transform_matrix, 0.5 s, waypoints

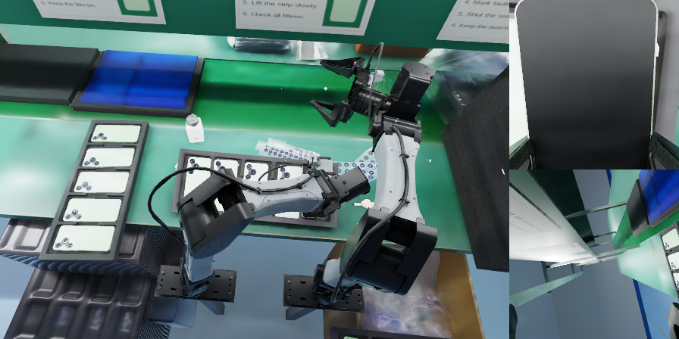R 384 -106 365, 49 87 -6, -21 5 -98, 98. L 251 -139 89, 54 -6 -84, 1 -100 7, 70. Camera -126 16 832, 51 2 -86, 7 -100 1
right matrix: 0.846 -0.210 0.491 0.384 -0.491 0.052 0.869 -0.106 -0.208 -0.976 -0.059 0.365; gripper: 0.098
left matrix: 0.841 0.006 0.540 0.251 0.043 -0.997 -0.056 -0.139 0.539 0.070 -0.840 0.089; gripper: 0.070

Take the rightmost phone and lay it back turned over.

left matrix: 0.827 0.004 0.562 0.263 0.014 -1.000 -0.013 -0.146 0.562 0.019 -0.827 0.082; gripper: 0.060
